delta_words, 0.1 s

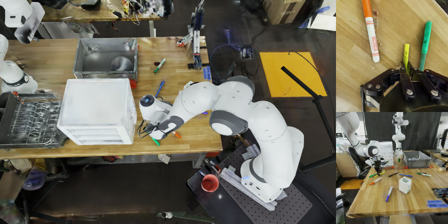R -70 1223 486, 5 100 -3, -76 2 -65, 10. Camera 1229, 1 90 44, 100 -1 0

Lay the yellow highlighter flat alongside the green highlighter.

R right 7 down 2 near 3 tipnear 1 cw 1 close 10
